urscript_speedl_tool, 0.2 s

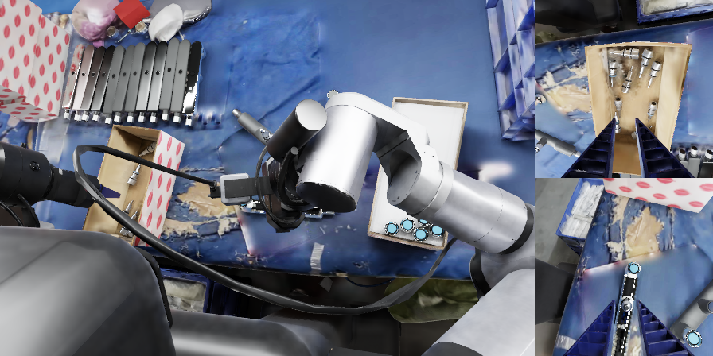R -193 629 106, -61 79 -7, -11 1 99, 29. L -490 583 127, 10 99 -4, -97 11 22, 27. Camera 707, -28 93 22, 96 29 0

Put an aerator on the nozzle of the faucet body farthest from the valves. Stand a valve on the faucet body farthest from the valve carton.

speedl(in_tool([0.026, 0.000, -0.092, 0.00, 0.00, 0.00]), a=5) # right
rq_move(184) # right
speedl(in_tool([0.000, 0.000, 0.000, 0.00, 0.00, 0.00]), a=5) # left
rq_move(190) # left
